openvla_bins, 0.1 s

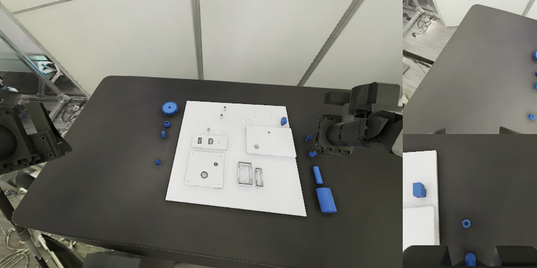R 346 51 508, 14 5 99, 98 15 -15, 13. L -317 43 350, -19 -13 97, 95 -28 15, 74. Camera 512, -4 -53 -84

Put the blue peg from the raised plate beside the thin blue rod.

128 128 128 128 128 128 0 128 128 128 128 128 128 255
